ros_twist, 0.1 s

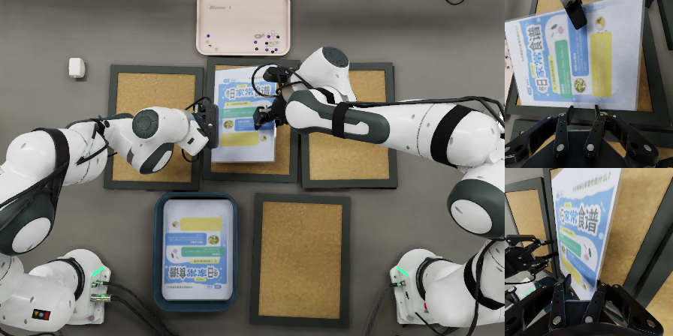R 443 -44 91, -29 43 -85, 7 -88 -47, 56. L 451 125 32, 16 -35 -92, -99 0 -17, 50. Camera 209 -1 1267, 9 0 -100, 0 -100 0

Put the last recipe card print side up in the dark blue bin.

right_twist: {linear: {x: 0.003, y: 0.041, z: 0.076}, angular: {x: 0.16, y: -0.17, z: -0.27}}
right_gripper: {position: 0.055}
left_twist: {linear: {x: 0.000, y: 0.000, z: 0.000}, angular: {x: 0.00, y: 0.00, z: 0.00}}
left_gripper: {position: 0.050}
